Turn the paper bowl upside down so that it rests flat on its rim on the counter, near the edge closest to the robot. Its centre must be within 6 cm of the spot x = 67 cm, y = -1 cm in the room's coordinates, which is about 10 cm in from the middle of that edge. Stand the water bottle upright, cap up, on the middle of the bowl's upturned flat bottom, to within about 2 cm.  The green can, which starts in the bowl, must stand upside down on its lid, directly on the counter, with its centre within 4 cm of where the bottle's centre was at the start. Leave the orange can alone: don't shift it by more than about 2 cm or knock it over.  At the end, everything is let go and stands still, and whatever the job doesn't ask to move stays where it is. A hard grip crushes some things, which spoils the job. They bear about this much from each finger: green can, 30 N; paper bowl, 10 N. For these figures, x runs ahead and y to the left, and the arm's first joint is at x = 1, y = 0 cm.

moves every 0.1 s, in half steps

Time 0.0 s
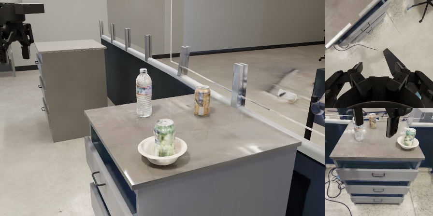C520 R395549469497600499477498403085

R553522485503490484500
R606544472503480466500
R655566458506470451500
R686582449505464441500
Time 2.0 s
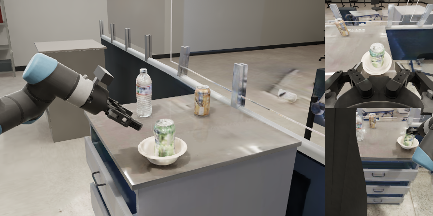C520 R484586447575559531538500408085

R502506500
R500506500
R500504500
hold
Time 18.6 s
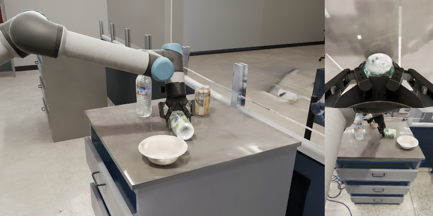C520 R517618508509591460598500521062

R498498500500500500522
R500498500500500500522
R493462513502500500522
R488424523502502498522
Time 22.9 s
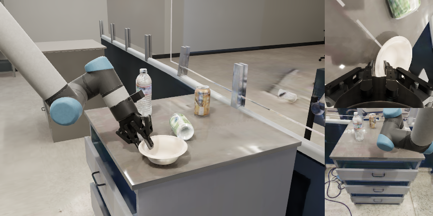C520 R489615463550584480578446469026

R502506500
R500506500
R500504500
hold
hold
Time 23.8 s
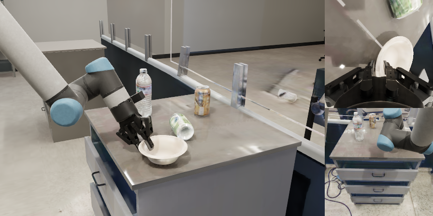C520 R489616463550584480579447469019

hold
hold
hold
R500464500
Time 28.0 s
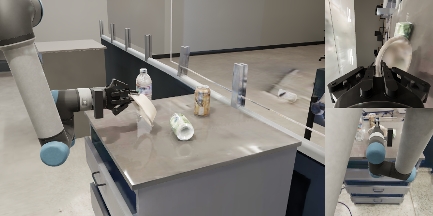C520 R479586507591505542498600494009

R482536504511500507511
R471536493501500514511
R461538488494500521522
R454542482490500525521
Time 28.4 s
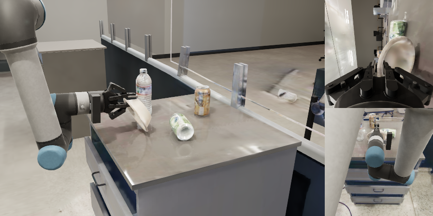C520 R476590507591508542493600497020

R454544482487500529523
R456548482485500534522
R462556483483500538524
R466562485482500540524
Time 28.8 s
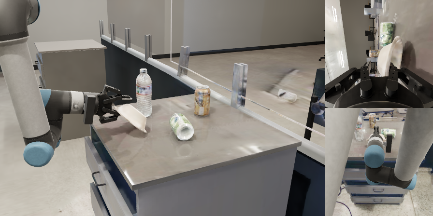C520 R471595505589522541480598491043

R475568488482500540525
R481572492482500540524
R491568495483500538524
R498564498483500536523
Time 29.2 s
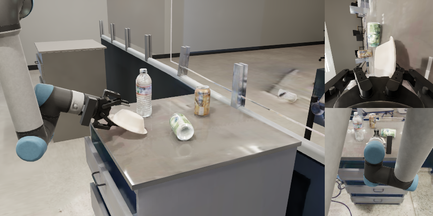C520 R469603503584539538464592484067

R498552500487500529511
R498540502490500521510
R498526502493500513500
R498516502497500508500
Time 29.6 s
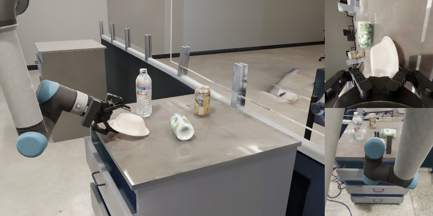C520 R469608503579549536456587480078

R498508502
R500504502
hold
hold
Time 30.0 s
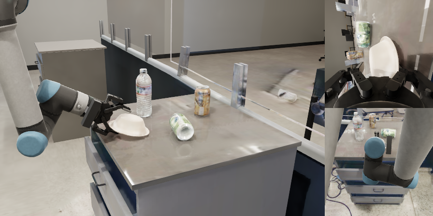C520 R469609503579550536454586479078

hold
R477500492
R452500480
R429492468
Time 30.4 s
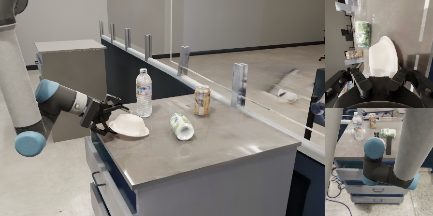C520 R467609503578551536454586479078

R414486460
R417464467493496495500
R422446479485492491500
R447434513464480481500
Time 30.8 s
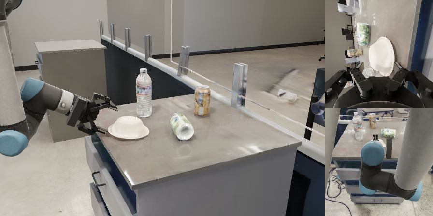C520 R457606499579550536456586476078

R470428545445470473500
R495430577426460465500
R511432601414454458500
R523434614405450454507
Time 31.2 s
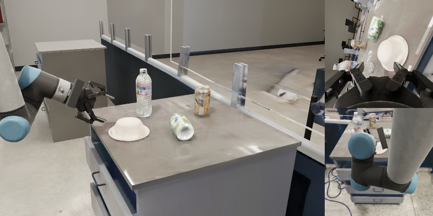C520 R455598505580550535470582452078

R529434624401446451507
R532434628399446451507
R534434629397444449507
R534436629397444449500
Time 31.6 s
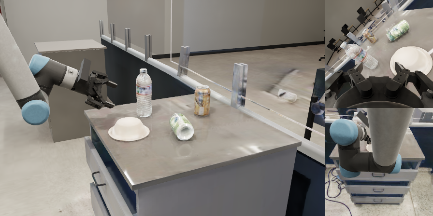C520 R459590522582547533503554416085

R534436629397444449500
R535446617410450456500
R536456605420458461500
R529474578441470473500
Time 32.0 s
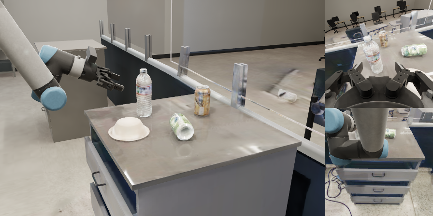C520 R463583535584543533527519406085

R525488556460480482500
R517498533477488490500
R512506517488494495500
R507508509494496499500
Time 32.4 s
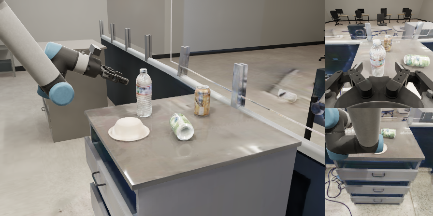C520 R466580541585542533536501407085

R504510504
R502510502
R500510500
R500510500
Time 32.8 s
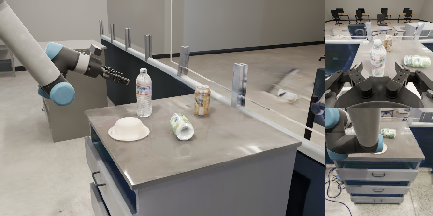C520 R466581542584542533537500407085

R500508500
R500504498
hold
hold
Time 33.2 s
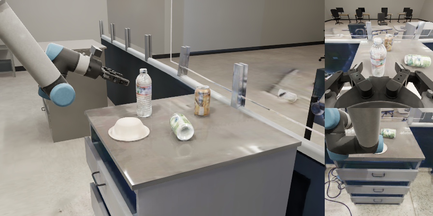C520 R466581542584543533537500407085

hold
R532514515
R563530530
R588542542
R603550549
R596546543
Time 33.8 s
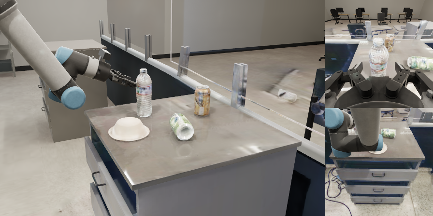C520 R475586546584542533537500407085

R586542536
R563530526
R546522518
R527514512500500500465
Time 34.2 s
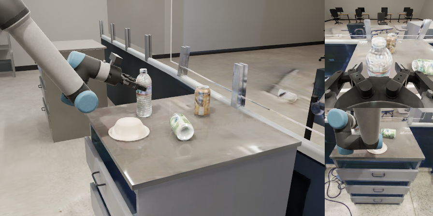C520 R483590550584542533537500407085

R517508507500500500465
R508504503500500500465
R504502502
R502502502500500500480
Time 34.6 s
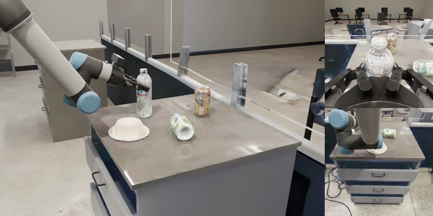C520 R485590550584542533537500407060

R502502502500500500490
R502502502498500500490
R500502500498500500490
R500470500
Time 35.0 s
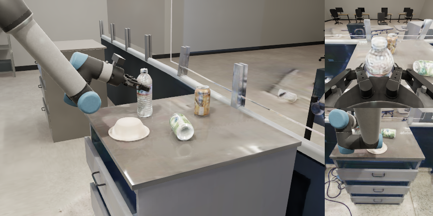C520 R485590550584542533537500407060

R498440500
R498412500
R498390500
R498400500
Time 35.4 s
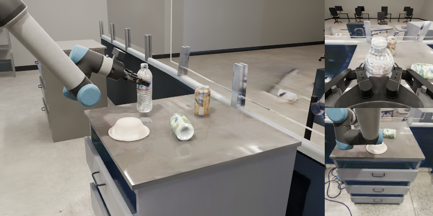C520 R485585550584544533537499407060

R498416500
R498438500
R498456500
R498466500
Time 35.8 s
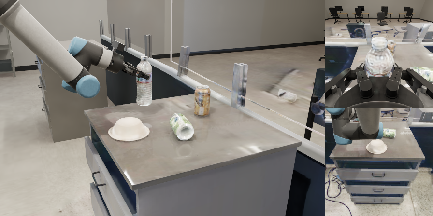C520 R485578550584544533537499407060

R498474500
R498478500
R498486502
R498492502
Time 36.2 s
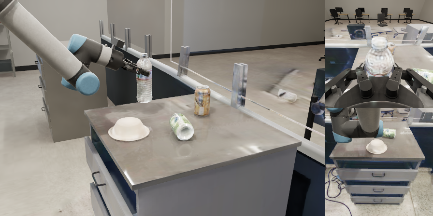C520 R485575550584543533537500407060

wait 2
R500504500
R500506500
R500506500
R500506500
R500506500
R500506500
R500506500
R487502451500490502490
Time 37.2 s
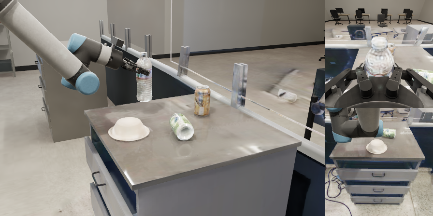C520 R485574550584542533537500407060

R473498400500478500490
R460490353500468500490
R452480322502460498490
R446476308502456498490
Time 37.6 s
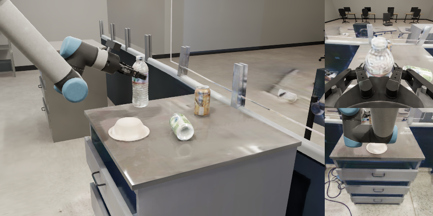C520 R481575535579543543547500412060

R444474302502454498490
R448486324502460498490
R454498346502464498490
R466514389502474498490
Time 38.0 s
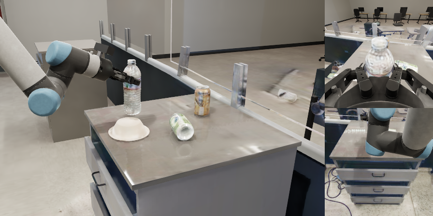C520 R475575514571543556562501421060

R477528426500482498490
R488526457500490498490
R494522476
R497516488
